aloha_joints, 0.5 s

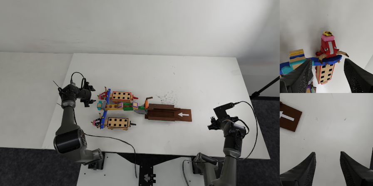R joints -23 50 -43 1 55 -44, 204 -373 198, 49 -19 -85, 27 -89 36, 42. L joints 21 88 -67 -25 57 -60, 348 347 165, 40 -21 -89, 92 8 39, 55. Camera -81 34 996, 48 3 -88, 4 -100 -1
[0.372, 1.535, -1.163, -0.440, 0.994, -1.053, 0.55, -0.394, 0.875, -0.742, 0.019, 0.966, -0.760, 0.42]

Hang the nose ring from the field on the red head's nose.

[0.439, 1.395, -1.075, -0.568, 1.033, -0.947, 0.55, -0.394, 0.875, -0.742, 0.019, 0.966, -0.760, 0.42]
